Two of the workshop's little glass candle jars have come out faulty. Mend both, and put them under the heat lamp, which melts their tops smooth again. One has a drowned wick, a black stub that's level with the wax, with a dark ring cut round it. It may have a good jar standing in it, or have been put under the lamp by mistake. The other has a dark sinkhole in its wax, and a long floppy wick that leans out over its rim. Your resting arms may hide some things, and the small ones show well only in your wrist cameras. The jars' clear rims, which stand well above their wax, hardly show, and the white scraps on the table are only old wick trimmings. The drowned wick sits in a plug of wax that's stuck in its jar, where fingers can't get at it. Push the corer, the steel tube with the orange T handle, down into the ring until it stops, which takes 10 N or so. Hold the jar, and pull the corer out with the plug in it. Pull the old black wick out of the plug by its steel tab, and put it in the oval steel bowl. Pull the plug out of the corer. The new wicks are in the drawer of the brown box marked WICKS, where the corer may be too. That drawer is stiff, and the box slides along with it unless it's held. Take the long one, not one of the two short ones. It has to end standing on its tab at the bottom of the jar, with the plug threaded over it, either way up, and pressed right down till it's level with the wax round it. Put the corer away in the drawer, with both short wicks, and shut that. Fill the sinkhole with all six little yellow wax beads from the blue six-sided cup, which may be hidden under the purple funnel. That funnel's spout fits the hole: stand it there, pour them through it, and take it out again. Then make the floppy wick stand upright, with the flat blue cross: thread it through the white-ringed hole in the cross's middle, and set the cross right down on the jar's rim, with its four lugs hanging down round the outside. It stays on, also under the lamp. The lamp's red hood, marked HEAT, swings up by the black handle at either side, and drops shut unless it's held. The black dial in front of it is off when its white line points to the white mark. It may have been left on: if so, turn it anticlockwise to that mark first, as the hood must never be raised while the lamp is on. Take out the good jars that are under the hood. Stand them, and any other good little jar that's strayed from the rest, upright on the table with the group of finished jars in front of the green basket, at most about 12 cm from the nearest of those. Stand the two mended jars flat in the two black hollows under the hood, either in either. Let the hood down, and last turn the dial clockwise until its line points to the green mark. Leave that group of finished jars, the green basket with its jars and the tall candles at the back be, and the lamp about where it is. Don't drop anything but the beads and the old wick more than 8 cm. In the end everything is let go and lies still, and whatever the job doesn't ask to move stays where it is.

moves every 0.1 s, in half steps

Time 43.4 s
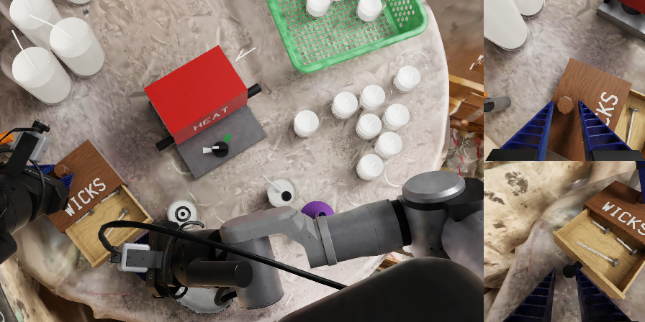C578 R448749260423563501502501600030e564684269 L420743298523584549591500458037e413634220

R508484507 L496480495
R515466507 L498458492
R522450506 L499442490
R535438516499506502511 L517442515518498490496e481490451
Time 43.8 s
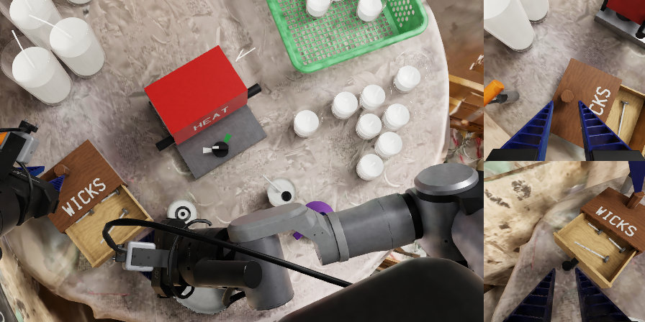C578 R452741261423564502503500600032e570683272 L419734298524582552591500459037e410629216

R546432525500510504511 L543450537533494480500e482530438
R566452538501512510519 L534466532537482481492
R581470544503512514514 L517472529541472483494
R590496548504512516519 L501480514538464488493
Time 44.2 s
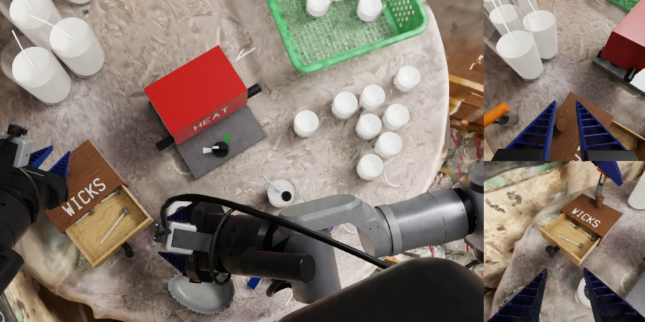C578 R467733269418557510511499599055e587682272 L423726304522561576596499473029e408638202

R590506545505510519513 L489484507535458493495
R581534540502510515516 L486486503528454496494
R565548535501512514511 L482490499523452497500
R538552523498510508506 L476496502515450498494
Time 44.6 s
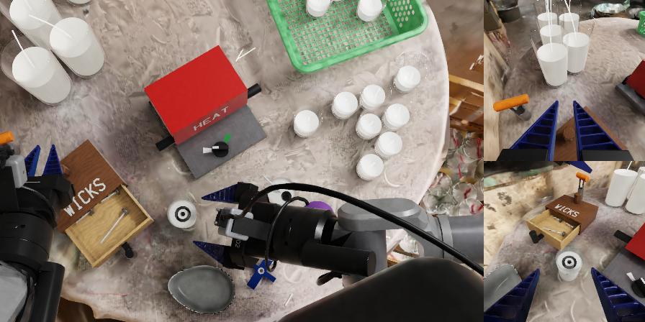C578 R481738276413546516518499598074e603681263 L417724305492545589600500508022e411651192

R515548509497506501500 L469506500511448497500
R499522506 L462516498501448498500
R501508505 L456526495495448497500
R501502505 L447526499491450495500e529544536
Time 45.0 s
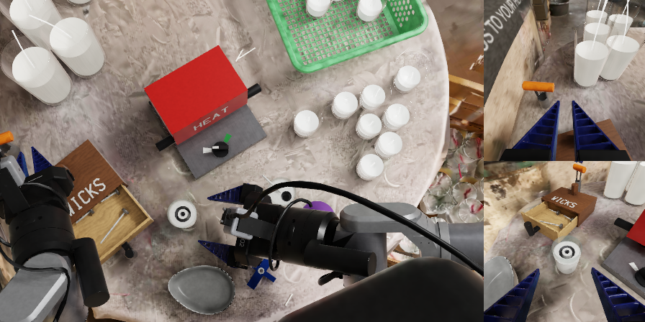C578 R481743276413546517519500598074e604682260 L408728304460546579589499546019e416660196

R501500505 L439532496486450492500e531540542
R501500505 L452534499491466495500
R501502505 L476538504497484498500
R501502505 L490534501498492499500
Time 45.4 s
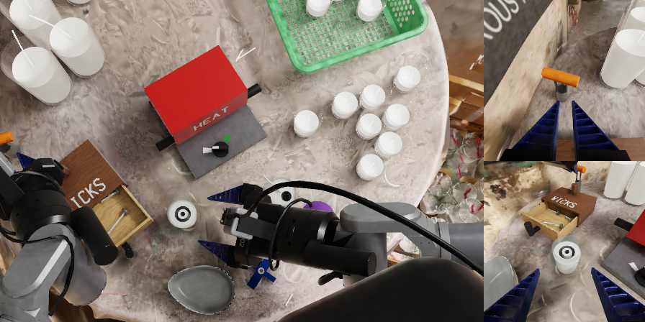C578 R481743276413546517519500598074e604682260 L400737303446552566577500564019e421666202

R501500505 L498522503
R501500505 L502510504
R501502505 L503502502
R501502505 L503498502
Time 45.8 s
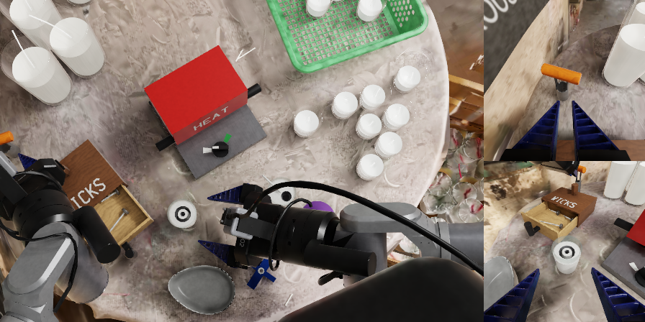C578 R481743276413546517519500598074e604682260 L399739303445552565577500564019e422668203

R501500505 L503500502
R501500505
R501502505 L503498502
R501502505 L503498502
R501500505
R501500505 L503500502
R501502505 L502498504
R501502505 L503498502
R501500505 L503500502
R501500505
R501502505
R501502505
R501500505
R501500505
R501502505
R501502505
R501500505
R501500505
R501502505
R501502505
R501500505
R501500505
R501502505 L494504506
R501502505 L488508512
R501500505 L481514519
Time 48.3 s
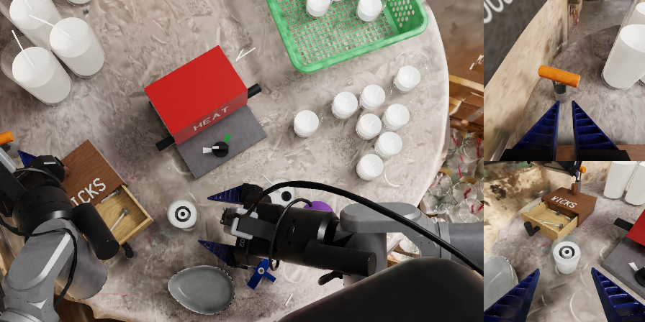C578 R481743276413546517519500598074e604682260 L399740305445552566577500564019e423668204

R501500505 L480518521
R501502505 L480516518
R501502505 L482512515
R501500505 L486508512
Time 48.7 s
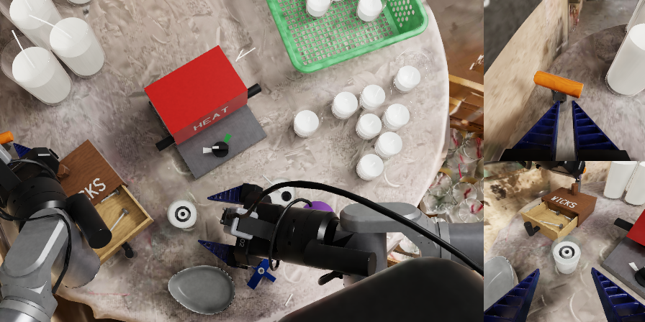C578 R481743276413546517519500598074e604682260 L395743309445552566577500564019e425669208

R501500505 L491508511
R501500505 L492508509
R501502505 L491508506
R501502505 L490506508
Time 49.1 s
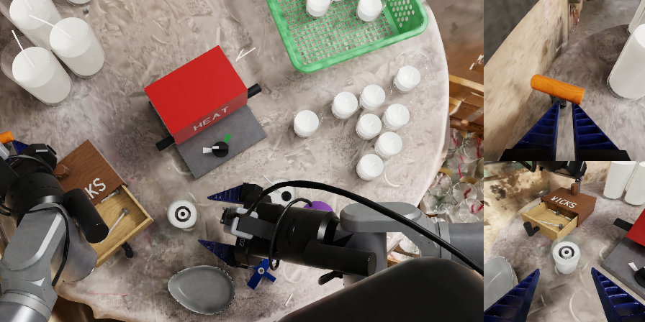C578 R481743277413546517519500598074e604682260 L394744311445552566577500564019e426670210

L490508508
L494504506500500500481
L497502501499500502481
L500500500500500500493
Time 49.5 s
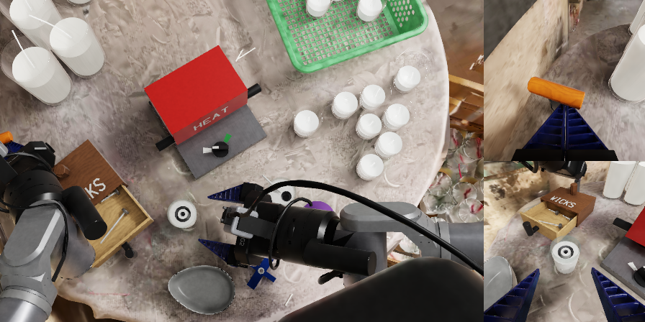C578 R481743277413546517520500598074e604682260 L393745312445552566577500564004e427670212

hold
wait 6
L500490500
L500480500
L507462500502504501498
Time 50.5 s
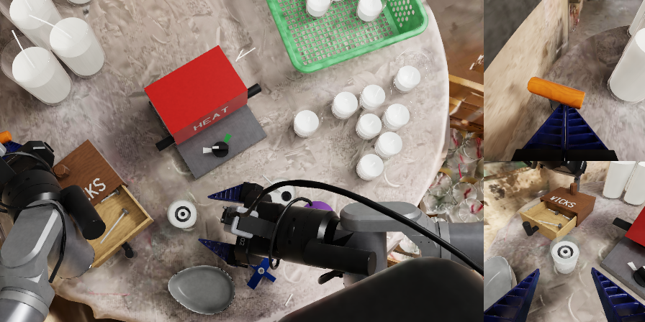C578 R482743277413546517520500598074e604682260 L393744312445552565577500564004e426669211

L517446503502508501498
L556446504506526501498
L591452504513542501498
L609464489511546502497
